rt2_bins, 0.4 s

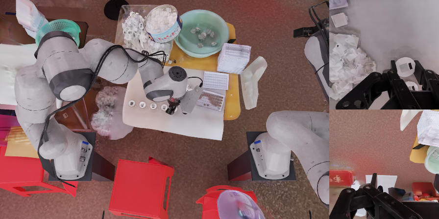R 352 -524 396, 48 2 -88, -3 100 1, 87. L 191 -17 29, -3 2 -100, -88 48 4, 32. Camera -265 11 1217, 36 2 -93, 0 -100 -2

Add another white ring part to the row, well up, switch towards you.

0 128 128 128 128 128 128 1 128 128 127 127 128 128 255
